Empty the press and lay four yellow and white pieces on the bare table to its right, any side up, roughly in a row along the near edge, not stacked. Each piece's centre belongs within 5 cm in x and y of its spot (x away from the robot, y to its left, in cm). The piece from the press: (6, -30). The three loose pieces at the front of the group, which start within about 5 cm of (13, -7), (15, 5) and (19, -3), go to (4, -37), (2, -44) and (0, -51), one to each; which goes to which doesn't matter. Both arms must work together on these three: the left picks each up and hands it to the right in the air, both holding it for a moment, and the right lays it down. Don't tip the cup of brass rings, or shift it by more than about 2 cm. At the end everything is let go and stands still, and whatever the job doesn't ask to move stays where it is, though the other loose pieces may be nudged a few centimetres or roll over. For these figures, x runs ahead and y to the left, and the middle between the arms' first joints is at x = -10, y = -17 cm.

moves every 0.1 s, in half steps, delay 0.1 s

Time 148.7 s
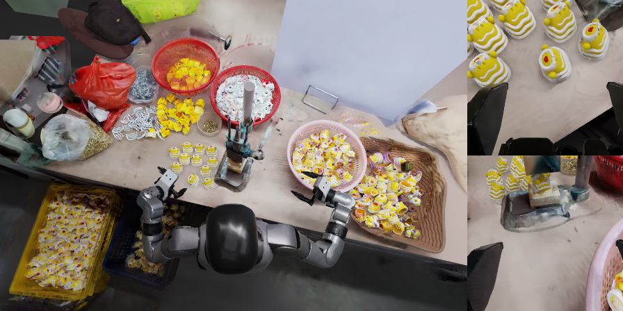C568 R557736321420534550553501585081e572717257 L450750323548574547570500429070e435728260

R426534531504498507495 L527504499495520510500
R428536530504500505500 L525506500495518510500
R428536530504500505500 L525506500495520510495e482480521
R428538530504498505500 L526506502495520510495e480480523
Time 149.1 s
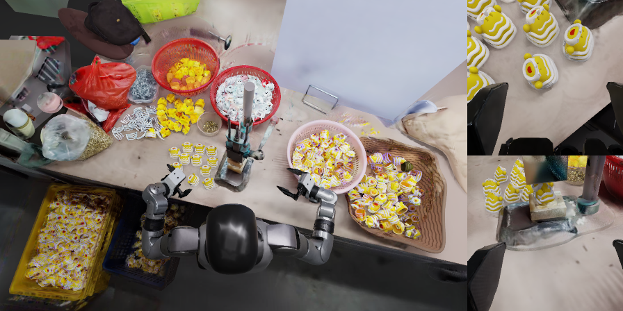C568 R545742326419529551554502584077e568723259 L456751322550578538560501420068e433726264

R428536530505498503500 L527506499494520508500
R428538530503498503500 L530512503494518506500
R429538528503498503500 L526514502494518508500
R437534525504498505500 L522516503495514510500
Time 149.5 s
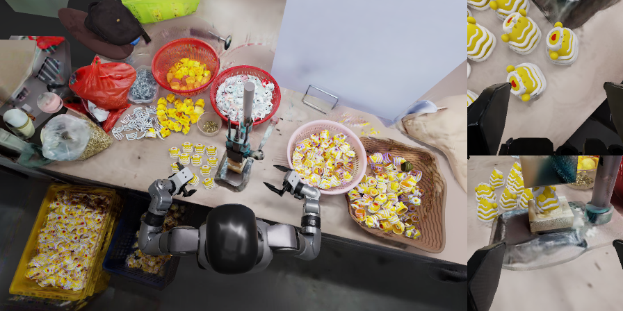C568 R533749332419526552554502584077e562728263 L462753322552581528549499413066e431724267

R451524516 L514512504497510509500
R458518514503498501495 L508514506498506507500
R462514513504498501495 L504516507500504506500
R464512512 L503516509
